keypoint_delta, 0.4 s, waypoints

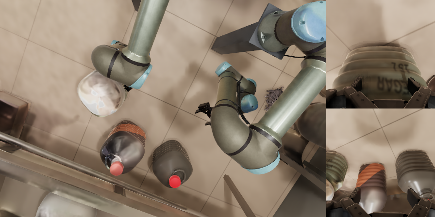R 261 1073 -306, -54 72 -43, 63 0 -78, 88. L -228 1379 -140, -46 83 -32, 58 1 -82, 87. Camera 1531, 4 97 -22, 100 -5 0

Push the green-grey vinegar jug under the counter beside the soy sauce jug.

R500500500497500503503500496 L492494495495499502501500495
